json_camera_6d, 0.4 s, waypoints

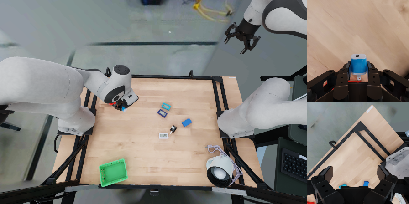R 405 -275 717, -1 41 91, 70 66 -28, 85. L -189 30 890, -16 52 84, -68 56 -48, 29. Camera 930, 2 -41 -91
{"right": {"position": [0.405, -0.275, 0.717], "rotation": [0.716, -0.632, 0.297, 0.698, 0.657, -0.285], "gripper": 0.085}, "left": {"position": [-0.189, 0.030, 0.890], "rotation": [0.719, 0.644, -0.260, -0.675, 0.560, -0.480], "gripper": 0.029}}

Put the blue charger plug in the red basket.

{"right": {"position": [0.405, -0.275, 0.717], "rotation": [0.716, -0.632, 0.296, 0.698, 0.657, -0.285], "gripper": 0.085}, "left": {"position": [-0.255, -0.043, 0.914], "rotation": [0.617, 0.726, -0.305, -0.755, 0.436, -0.489], "gripper": 0.000}}
